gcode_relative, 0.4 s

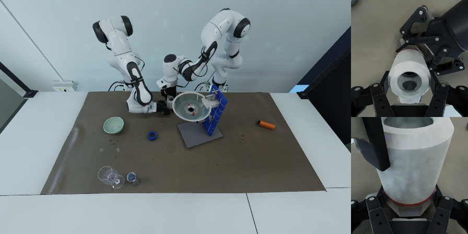R 327 -38 17, -34 84 -42, 93 37 0, 67. L 328 -39 100, -1 1 -100, -32 -95 -1, 67. Camera 1044 -33 878, -59 3 -81, 2 100 2

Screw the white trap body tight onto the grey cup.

T1 G91 G1 X0.0 Y0.0 Z0.0 A0.0 B0.0 C0.0 S27.1
T2 G91 G1 X0.5 Y-0.2 Z-0.1 A0.0 B0.4 C-13.1 S26.4
